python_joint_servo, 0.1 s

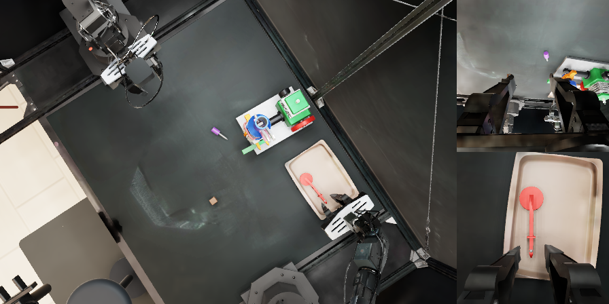R joints -69 0 37 25 48 88, 277 -281 54, -3 34 -94, 99 11 1, 28. L joints 6 -51 51 5 56 -4, 40 246 199, 9 -57 -81, 99 17 -1, 44. Camera 92 -31 1059, 2 3 -100, 84 -55 0
right.servo_j([-1.209, 0.005, 0.642, 0.442, 0.845, 1.537])
right.gripper.move(0.028)
left.servo_j([0.106, -0.890, 0.898, 0.088, 0.972, -0.064])
left.gripper.move(0.044)

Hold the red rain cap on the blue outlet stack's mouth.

right.servo_j([-1.210, 0.011, 0.646, 0.445, 0.842, 1.532])
left.gripper.move(0.045)
